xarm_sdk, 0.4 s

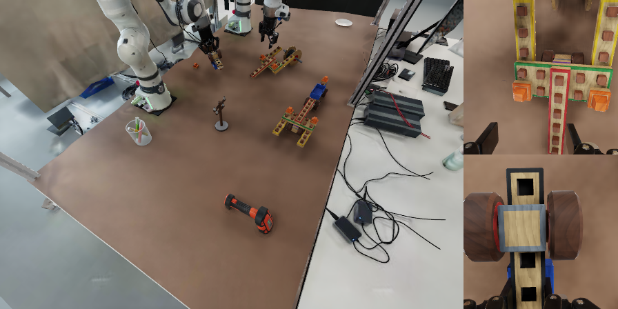R 111 -98 114, 22 10 -97, 61 76 21, 32. L 399 61 181, -9 17 -98, 90 -41 -15, 70. Camera 821 -1087 765, -29 48 -83, 87 49 -2
right.set_servo_cartesian([110.5, -98.0, 113.5, 167.5, 6.3, 140.0])
right.set_gripper_position(312)
left.set_servo_cartesian([399.0, 61.1, 180.7, -171.3, -6.6, 64.4])
left.set_gripper_position(681)

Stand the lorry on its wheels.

right.set_servo_cartesian([119.3, -68.5, 170.3, 146.1, 16.7, 135.9])
right.set_gripper_position(0)
left.set_servo_cartesian([351.0, 67.4, 226.7, -157.0, 10.4, 70.0])
left.set_gripper_position(678)
